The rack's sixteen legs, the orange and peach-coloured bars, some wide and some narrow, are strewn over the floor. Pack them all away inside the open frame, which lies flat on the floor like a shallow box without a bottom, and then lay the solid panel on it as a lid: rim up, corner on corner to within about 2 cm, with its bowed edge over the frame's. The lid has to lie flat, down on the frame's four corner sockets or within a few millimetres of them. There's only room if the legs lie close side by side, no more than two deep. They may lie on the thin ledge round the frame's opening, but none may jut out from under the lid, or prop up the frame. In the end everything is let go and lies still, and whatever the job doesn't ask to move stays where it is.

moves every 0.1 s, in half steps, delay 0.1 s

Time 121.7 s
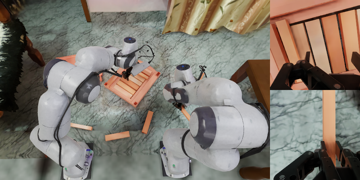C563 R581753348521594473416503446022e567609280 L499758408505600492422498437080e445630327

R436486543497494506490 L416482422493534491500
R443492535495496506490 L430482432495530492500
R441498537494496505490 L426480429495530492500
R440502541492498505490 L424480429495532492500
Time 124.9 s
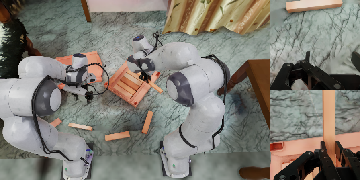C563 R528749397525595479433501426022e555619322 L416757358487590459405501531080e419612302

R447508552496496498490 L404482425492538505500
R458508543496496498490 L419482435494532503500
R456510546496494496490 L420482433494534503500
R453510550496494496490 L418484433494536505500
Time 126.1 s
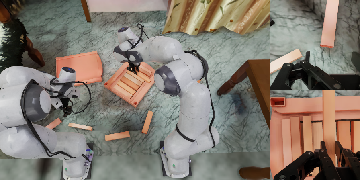C563 R507751416526595481439500421022e546633338 L382759338463583457424500565080e413610293

R461542551496492496490 L458532456498526500500
R476548540496494496490 L475538468498522500500
R487548531498494496490 L482540474498518500500
R494538524498494496490 L488538479496514500500
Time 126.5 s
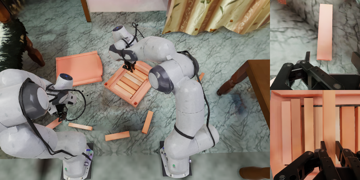C563 R501755422526594481441500419022e542640344 L375763334459582461430499571080e412610293

R498532520 L492538481498512500500
R501528516 L495534486498510500500
R503526514 L495530490500508502500
R503528514 L495528492500506502500
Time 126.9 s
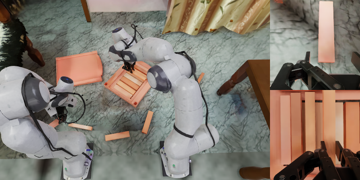C563 R500760423527594480441500419022e541644346 L375767332458582461432500573080e411611299

R503526516 L495524494500506502500
R504526518 L495522494500506500500
R504528518 L495524494500508500500
R504524518 L495518494500508500500
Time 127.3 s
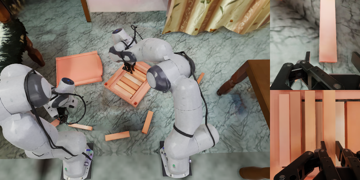C563 R500762423527594479441499419022e541645347 L375770332458582461432500573080e411612303

R502520518 L495514494500508502500
R503516516 L495508494500506502500
R503512516 L495506494500506500500
R503512516 L497504494500508500500
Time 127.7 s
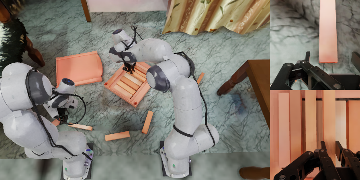C563 R501763423527594479441499419022e541646348 L374772332458582461432500573080e410613305

R503512516 L497504494500508500500
R503512514 L497504494500508500500
R503512514 L497504494500508500500
R503512514 L497504494500508500500
R503512514 L497504492500508500500
R503512514 L501504492
R501512512 L505504490
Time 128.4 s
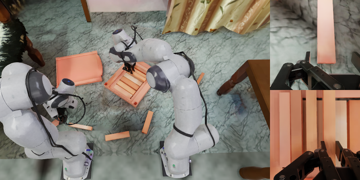C563 R501763424528594480441500419022e541646348 L373772332457582461433500574080e410613305

R499508510 L507504491
R499504506 L507504493
L507502493
L507502493
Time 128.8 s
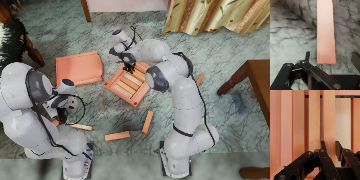C563 R501765425529594481443501418022e540648348 L373772332457582462434500575080e410613305

L507502493
L507502493
L507502493
L507502493
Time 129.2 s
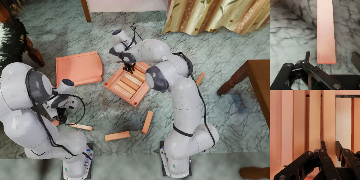C563 R501765426529594481443501418022e540648349 L373772332457582462434500575080e410613305

L505502492
L504500496
hold
hold
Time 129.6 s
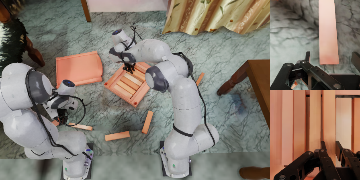C563 R501765426529594481443501418022e540648349 L374773331457582462434500575080e410613305

hold
R500498498500502500514 L500498500500500500460
R500498498500502500510 L500498500500500500460
R500498498500502500510 L500498500500500500460
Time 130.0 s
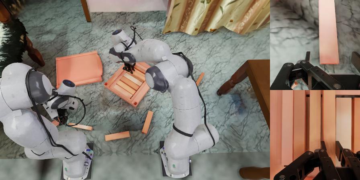C563 R501765426529594481443501418025e540648349 L374773331457582462434500575071e410613305

R500498498500502500505 L500498500500500500460
L500498500500500500460
L500498500500500500461
L500498500500500500468
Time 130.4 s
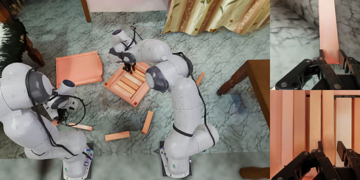C563 R501765426529594481443501418032e540648349 L374773331457582462434500575032e410613305

L500498500500500500468
L500498500500500500468
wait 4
R500484498 L500482500
R500470498 L500468500
R523456494500508502500 L502438502500498500490
R545448490500516504500 L506410503500496500490
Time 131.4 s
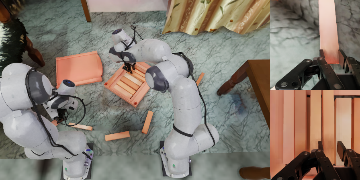C563 R501763426529594481443501418032e540647348 L374772332456581462434500575032e410613304

R543460488500516504500 L510418503
R558474477497520506540 L529416513502492496490
R565486470497524506540 L551422518501484494490
R573494466499528508540 L566422528499480494490
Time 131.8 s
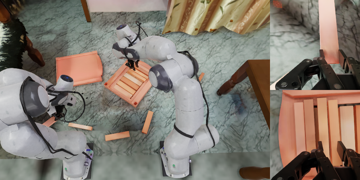C563 R508756428527594481437502422038e544642346 L374762333457581461431498572032e412610293

R555500471501522508536 L554438527498486496490
R555500471503522508524 L561450539498484496490
R557500471503524508512 L570462546498478496490
R563502469503528510500 L582468555496472496490
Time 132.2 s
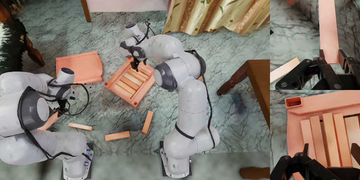C563 R518756426524595479429502430080e549638344 L381754337461582458424498565032e414609286

R550502474503524510500 L566474548496476498490
R554502475503524508500 L572486552496474500490
R556502475505526508500 L578496555494470497490
R563502473505528508500 L587502560492464497490
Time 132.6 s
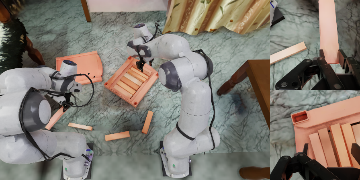C563 R528756425519596478421502439080e553634342 L390749343468583455417498556032e415609288

R546502474505522508500 L570504550492472499490
R550500474505524508500 L572508554492472499490
R554500475505526508500 L579508557492470499490
R562500475507528509500 L591506562492464497490
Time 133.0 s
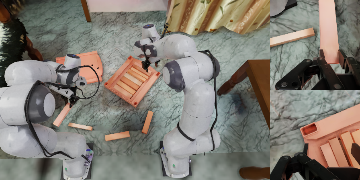C563 R537756424515596478414502448080e557631340 L399749350474583451410498543032e417610295

R548500478505522508500 L574504551492474497490
R550500478505524506500 L576506555492472497490
R552500476505526506500 L582506555492470497490
R560502477507528507500 L591506562492464497490
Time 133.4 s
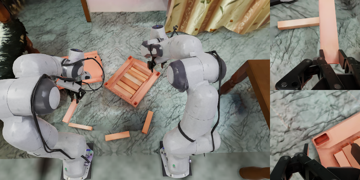C563 R547756423512597478409502459080e560628337 L408749357482583448405498530032e418612303

R544502480507522507500 L576504551492474497490
R548502478507524507500 L578506555492472497490
R550500478507526507500 L583506555492470497490
R560500479507528507500 L595506562494464495490
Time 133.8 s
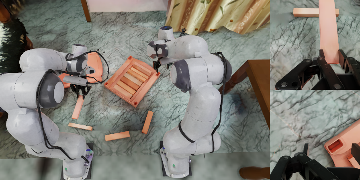C563 R556756422509598480405502469080e563627335 L417749364490583445401498516032e419614309

R546500480507522507500 L578506551494474497490
R550500480507524507500 L580506553494472497490
R550500480507526507500 L585506556492470497490
R560500481509528507500 L595504562492466495490
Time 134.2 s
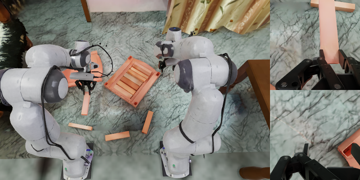C563 R566756421506598482402502480080e566625333 L426749371497583445400498502032e421617315

R544498484508522505500 L578504551492474495490
R548498482508522505500 L580506553494474495490
R550498482508526505500 L585508556494470495490
R558500483510528505500 L597506563494466495490
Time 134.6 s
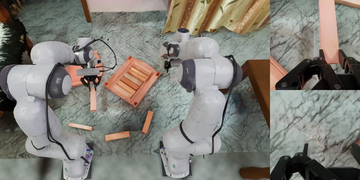C563 R575756420503599484400502492080e569624332 L435749378506583445401499488032e422619320

R544500484508522505500 L580506551494474495490
R548500484508524505500 L582506553492474495490
R550500484508526505500 L587506556492470495490
R560500485510528503500 L597506563494466495490
